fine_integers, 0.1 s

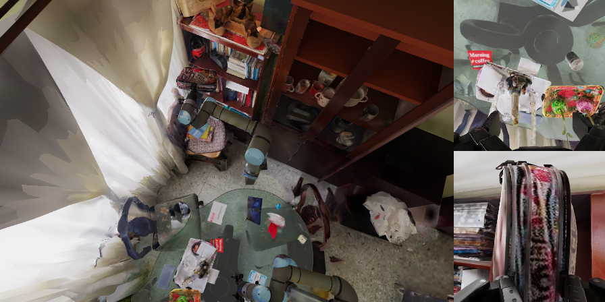R 385 -821 617, -32 -89 -32, -12 -30 95, 46. L 380 411 416, 44 -6 -90, 16 99 1, 88. Camera 366 152 2058, -6 -32 -94, -98 19 0
38459,-82112,61662,18709,-3302,-2232,4646,37983,41053,41597,2108,26765,-418,8759

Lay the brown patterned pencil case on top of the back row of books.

38772,-87519,64750,17263,-2746,-2290,708,37983,41054,41597,2108,26765,-417,8760
